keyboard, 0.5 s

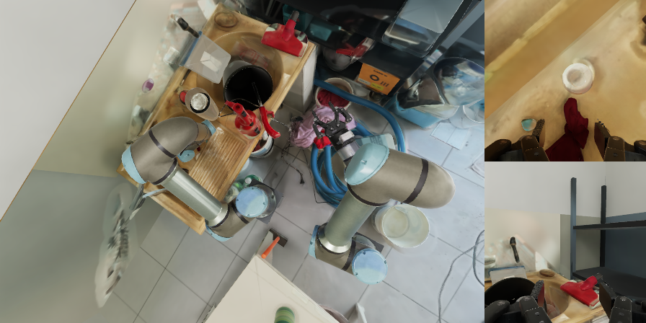R 88 980 332, -46 0 89, 89 0 46, 65. L -596 1349 294, 1 100 -1, -96 0 -30, 58. Camera 1407, -22 97 13, 97 23 0

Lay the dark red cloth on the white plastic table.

R> x1 L> a3 f11 s2 e1 x1
